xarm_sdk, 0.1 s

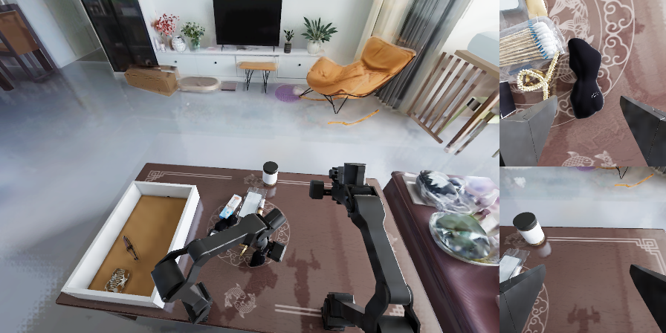R 357 -231 295, 77 0 -63, -2 -100 -2, 86. L 203 20 97, 19 -9 -98, -42 -91 0, 67. Camera -128 35 888, 70 5 -72, 5 -100 -1
right.set_servo_cartesian([357.3, -231.3, 294.8, -178.6, -50.7, -2.1])
right.set_gripper_position(850)
left.set_servo_cartesian([203.2, 20.4, 97.3, -180.0, -12.1, -25.0])
left.set_gripper_position(663)

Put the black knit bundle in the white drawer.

right.set_servo_cartesian([357.4, -231.4, 295.0, -178.7, -50.8, -2.0])
left.set_servo_cartesian([215.3, 13.4, 62.6, -180.0, -12.2, -24.5])
left.set_gripper_position(661)
